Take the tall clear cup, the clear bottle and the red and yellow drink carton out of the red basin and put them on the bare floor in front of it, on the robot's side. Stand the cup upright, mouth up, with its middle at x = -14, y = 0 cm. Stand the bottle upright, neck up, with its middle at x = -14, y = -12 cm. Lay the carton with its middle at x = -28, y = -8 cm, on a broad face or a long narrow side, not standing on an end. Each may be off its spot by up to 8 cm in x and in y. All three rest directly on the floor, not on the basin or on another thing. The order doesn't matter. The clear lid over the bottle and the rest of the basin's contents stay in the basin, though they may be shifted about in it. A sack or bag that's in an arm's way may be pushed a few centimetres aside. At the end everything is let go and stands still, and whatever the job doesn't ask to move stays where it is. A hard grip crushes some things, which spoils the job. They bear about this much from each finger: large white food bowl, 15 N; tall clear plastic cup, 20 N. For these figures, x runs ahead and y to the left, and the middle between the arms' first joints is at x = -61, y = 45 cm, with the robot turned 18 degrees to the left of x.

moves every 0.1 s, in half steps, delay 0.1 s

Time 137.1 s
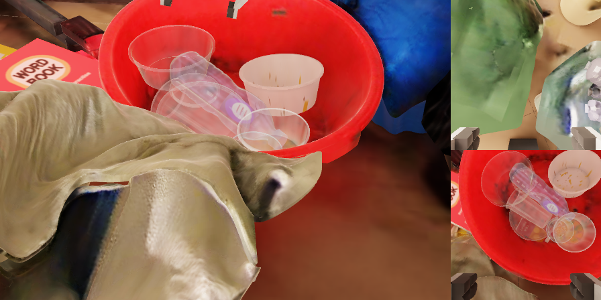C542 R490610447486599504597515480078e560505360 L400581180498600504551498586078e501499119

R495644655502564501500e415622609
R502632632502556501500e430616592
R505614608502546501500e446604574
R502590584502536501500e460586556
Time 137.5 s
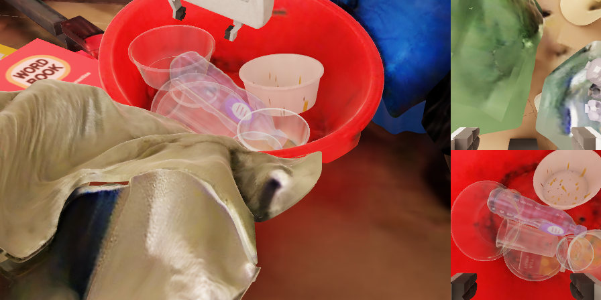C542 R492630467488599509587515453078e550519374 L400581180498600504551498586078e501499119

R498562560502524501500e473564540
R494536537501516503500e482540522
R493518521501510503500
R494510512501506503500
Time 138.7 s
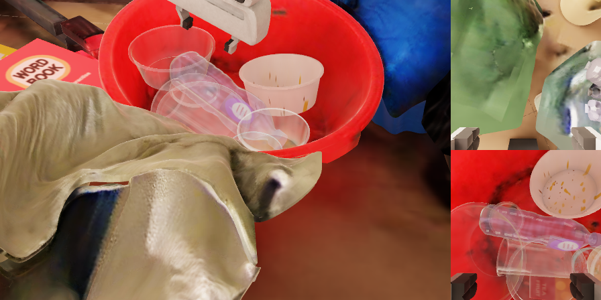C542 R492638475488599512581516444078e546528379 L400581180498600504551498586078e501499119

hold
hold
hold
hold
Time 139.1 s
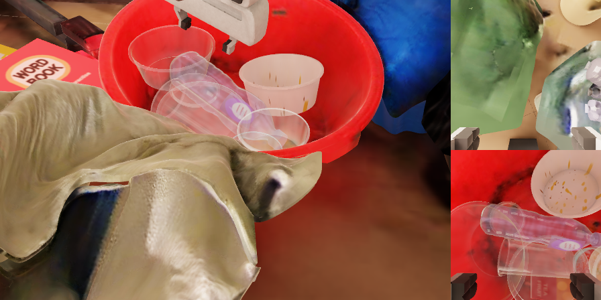C542 R492638475488599512581516444078e545529380 L400581180498600504551498586078e501499119

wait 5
R499522502497500501495
R498540504496500503495
R498554508496500503494
R497546510496498503494
R494542512498498504494
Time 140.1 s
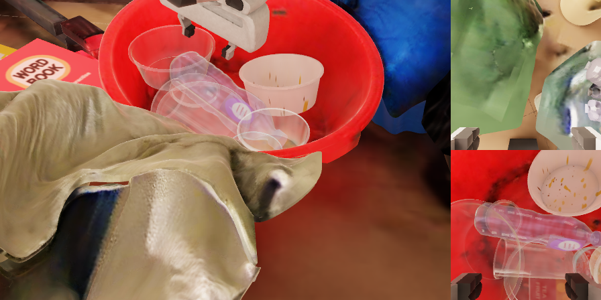C542 R493643474489599510580515442061e545531380 L400581180498600504551498586078e501499119

R493536514497496505494
R493530514497496505494
R493528514497496505494
R494524515498496504494
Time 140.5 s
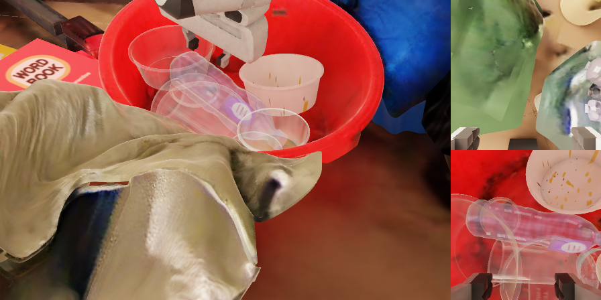C542 R492647475488599509580515441055e544534382 L400581180498600504551498586078e501499119

R494524512500494504494
R493524510500494504494
R493524510500494504494
R493520510498496504494
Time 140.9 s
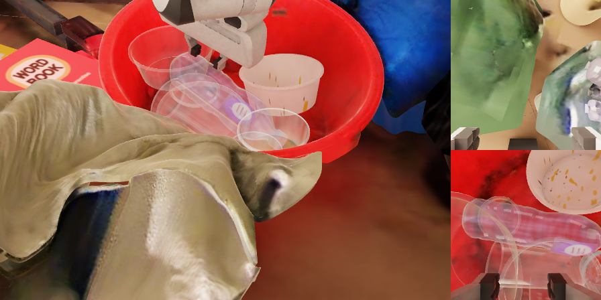C542 R492650475488599509580515442033e543536383 L400581180498600504551498586078e501499119

R495514511500496504494
R495508511500496504494
R495504509500496504494
R496504507498496504494
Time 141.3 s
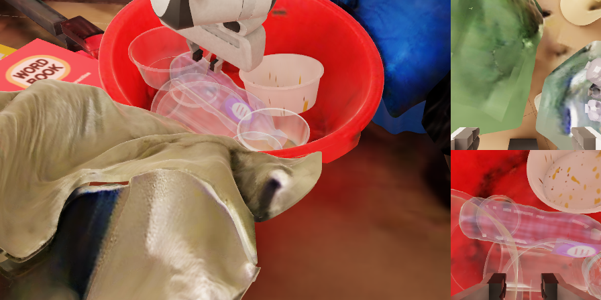C542 R491651476488599509580515442022e543538384 L400581180498600504551498586078e501499119

R496504507498496504494
R499504506498496504495
R500504504499496502494
R501502503500498500495
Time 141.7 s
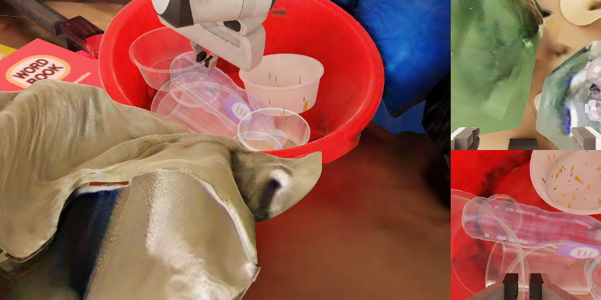C542 R491652477486599509580516443011e544538385 L400581180498600504551498586078e501499119

R498502499500498500495
R497500496500500500495
R497502496500500500495
R500502496500500500495
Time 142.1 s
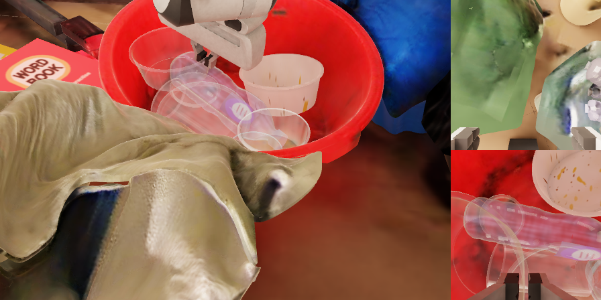C542 R491652477486599509581517443007e544538385 L400581180498600504551498586078e501499119

R502502496500500500507
hold
hold
hold
hold
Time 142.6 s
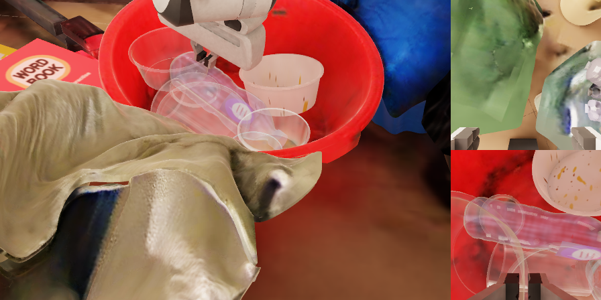C542 R491652477486599509581517443007e544538385 L400581180498600504551498586078e501499119

hold
hold
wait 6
R525466499496510495500
R548432502494520495500
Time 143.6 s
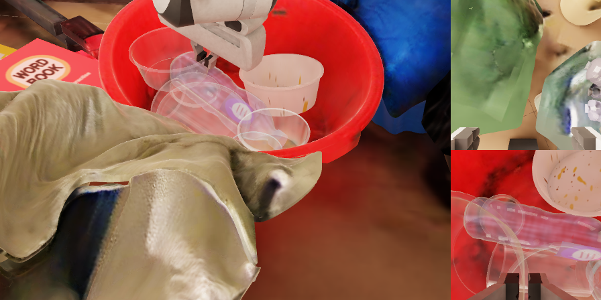C542 R491652477486599509581517443007e545538385 L400581180498600504551498586078e501499119

R577430504490526493500
R596434502490530493500
R596444498492528494500
R597460496491528495500
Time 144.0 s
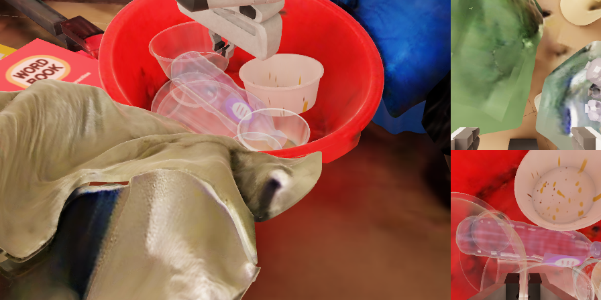C542 R503647479490599508574513434007e547534385 L400581180498600504551498586078e501499119

R597470496491528495500
R598476498491528495500
R599478499491528495500
R599476499490528497500
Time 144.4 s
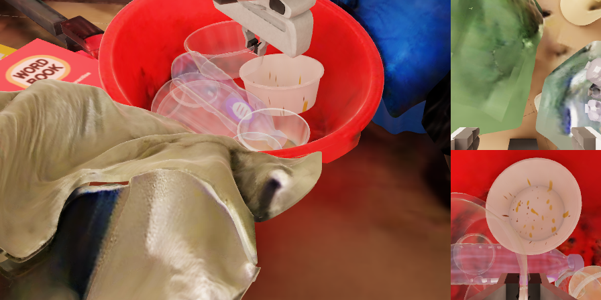C542 R517647480494600506567508426007e550531385 L400581180498600504551498586078e501499119

R597476500490528497500
R590488499492528498500
R580500498492526498500
R555500494494520499500
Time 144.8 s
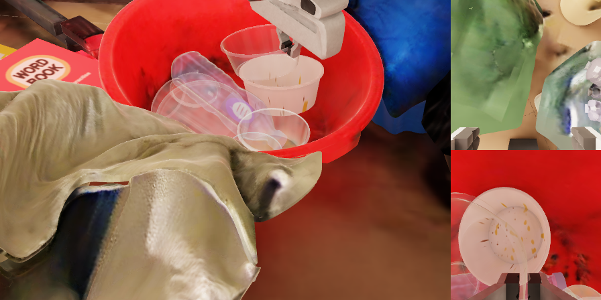C542 R532650481497600503558504418007e553530386 L400581180498600504551498586078e501499119

R530512493496516498500
R512520495496514498500
R501526498498512499500
R499528502501512498500
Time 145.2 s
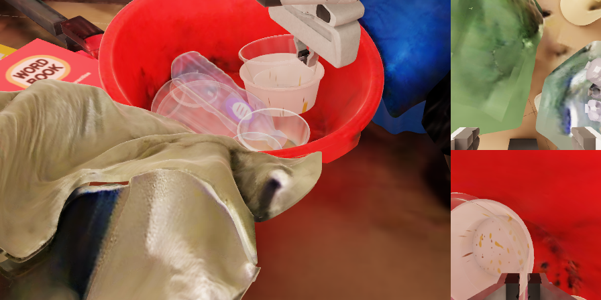C542 R537654479497600500554501416007e554531388 L400581180498600504551498586078e501499119

R496524507501510498500
R497518510503508499500
R494512512502508501500
R493508514502506501500
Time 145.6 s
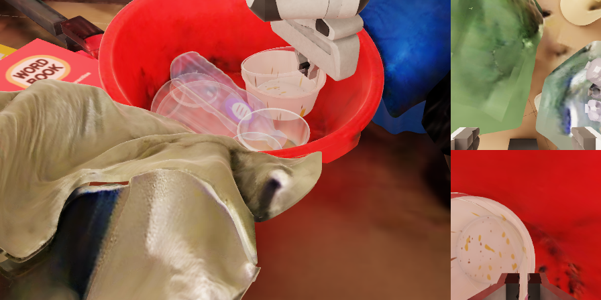C542 R537659477498600500552501415007e554533389 L400581180498600504551498586078e501499119

R493502514502506501500
R492504516
R494508517
R494508517
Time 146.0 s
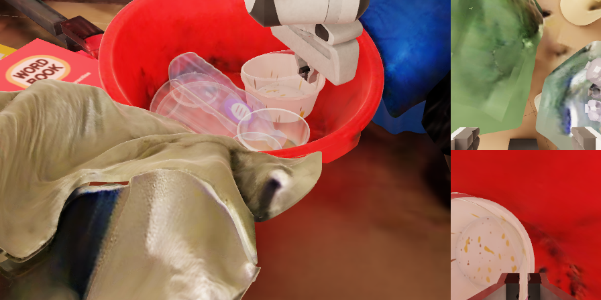C542 R537660477498600500552501414007e553534389 L400581180498600504551498586078e501499119

R494506517502506501524
R493502519502506501524
R493498519502506501513
R492494520
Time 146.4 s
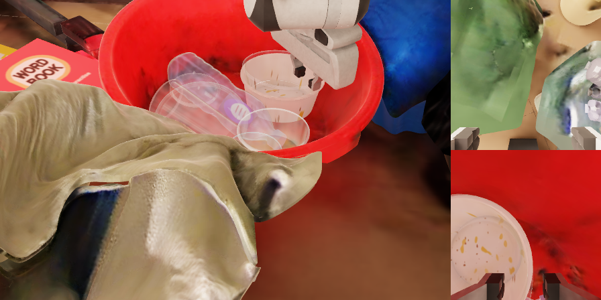C542 R537662477499600499552500414032e553535389 L400581180498600504551498586078e501499119

R491492522
R492492520
R494496515
R499500506
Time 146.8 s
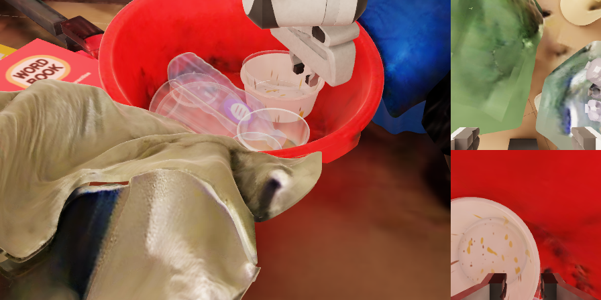C542 R536661479498600501550502413028e553535390 L400581180498600504551498586078e501499119

hold
hold
hold
hold
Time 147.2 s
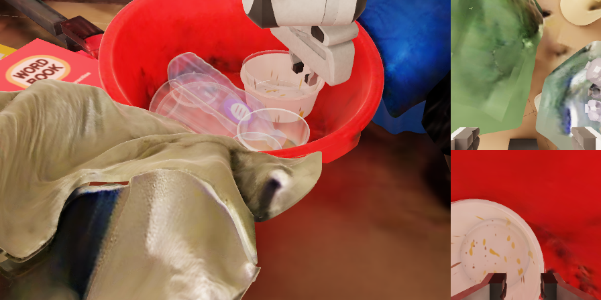C542 R536661479498600501549502413028e553536390 L400581180498600504551498586078e501499119

hold
hold
R495462493498498499500
R487428486496496498500
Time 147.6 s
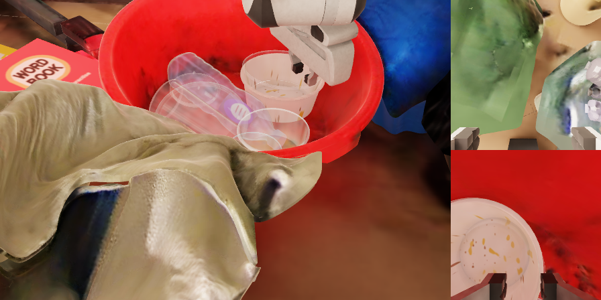C542 R536661479498600500549502413028e553535389 L400581180498600504551498586078e501499119

R465424468494494495500
R448430448491494491500
R439448435492492489500
R436472424490492488500
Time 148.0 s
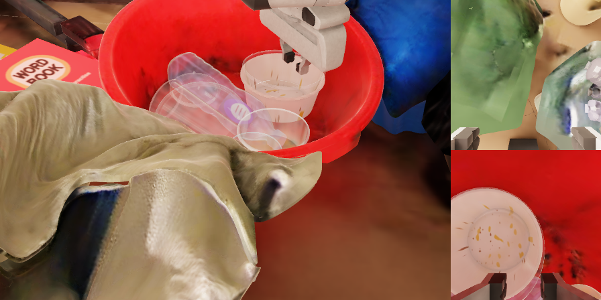C542 R528653476498600496551497414028e552532387 L400581180498600504551498586078e501499119

R442488421490490488500
R454494424490492488500
R475492444494494490500
R484496453494494490506
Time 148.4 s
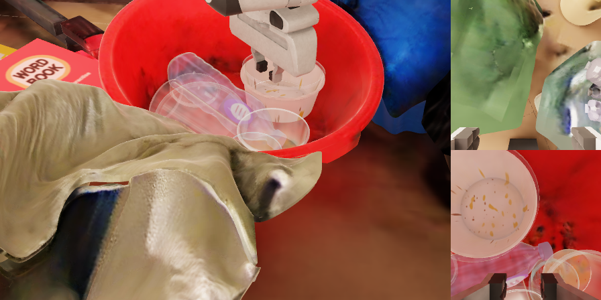C542 R517653467502600490554491416028e547531383 L400581180498600504551498586078e501499119

R490500459496494491506
R490502463496496491500
R489504465497496492500
R489506469499496493500
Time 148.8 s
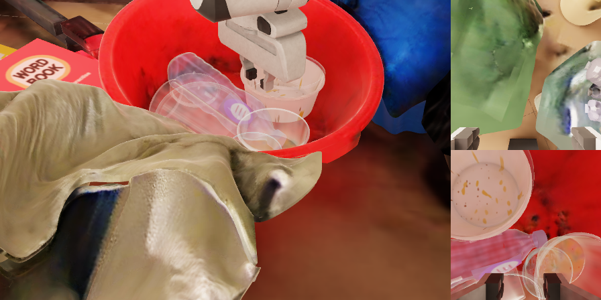C542 R514654463504599487555487417033e545531381 L400581180498600504551498586078e501499119

R491508473499496493500
R495510475499496493500
R496510478499496493500
R495510479499496493500
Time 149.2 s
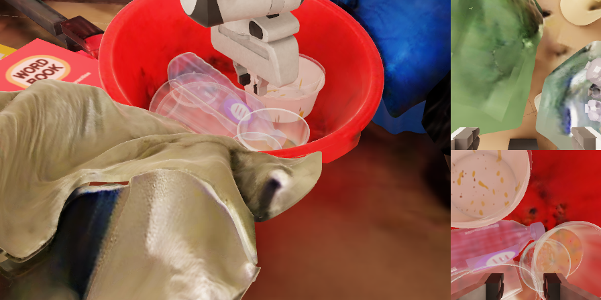C542 R511655461505599486556486418033e544531380 L400581180498600504551498586078e501499119

R495508479499496493500
R497506485501496494500
R499504488501496494500
R504502493503496495500
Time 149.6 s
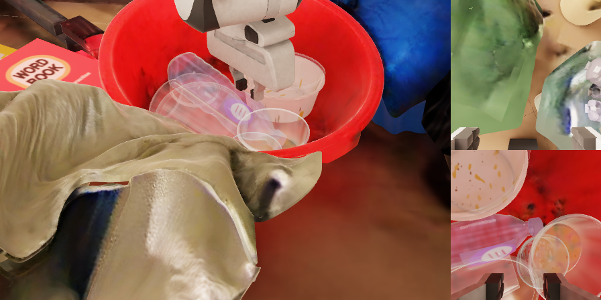C542 R510655459506599485556484419033e543532380 L400581180498600504551498586078e501499119

R505502494503498495500
R505502494503498495500
R505502494503498495500
R505502494
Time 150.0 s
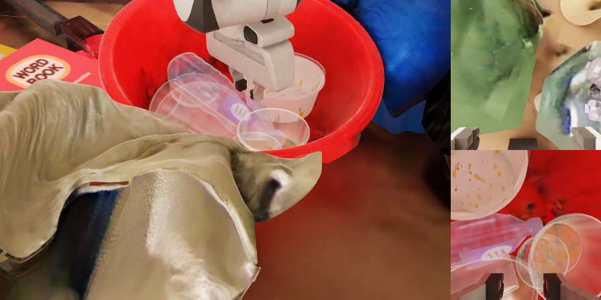C542 R510655459507599485556484419033e543532380 L400581180498600504551498586078e501499119

R505502496
R505500496
R505500498
hold
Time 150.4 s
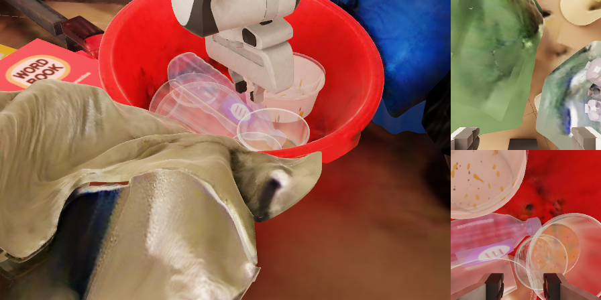C542 R510656458509599486556483419033e543532379 L400581180498600504551498586078e501499119

hold
hold
hold
hold
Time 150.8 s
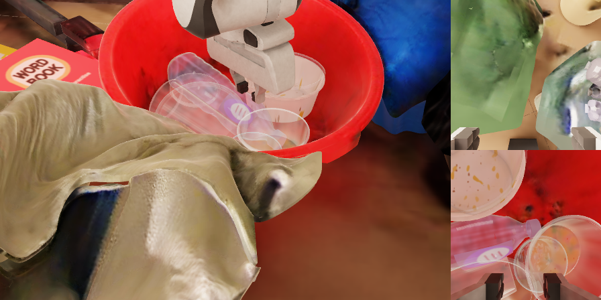C542 R511656458509599486556484419033e542532379 L400581180498600504551498586078e501499119

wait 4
R500514496
R502528492
R502538492
R501538494
R499540497
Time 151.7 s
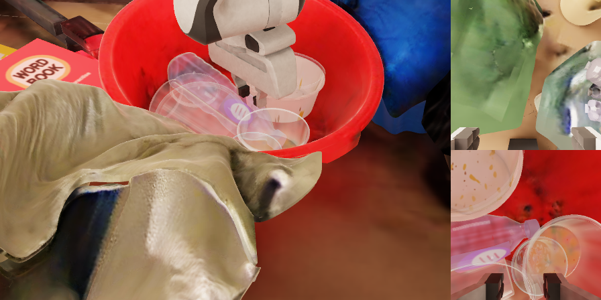C542 R512659457509599487556484419033e542532379 L400581180498600504551498586078e501499119

R498536499
R497534501
R496530500
R495528502
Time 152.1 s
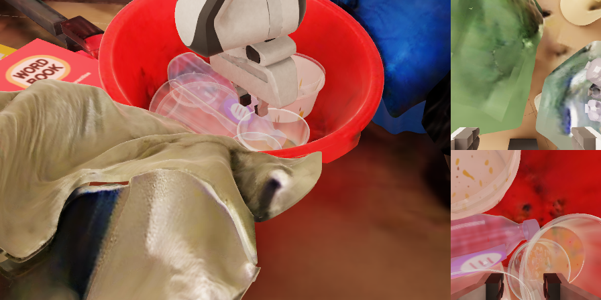C542 R512662456510599487557484419033e541534380 L400581180498600504551498586078e501499119

R495528502
R495528502
R495524504498500504495
R495520504497502505495
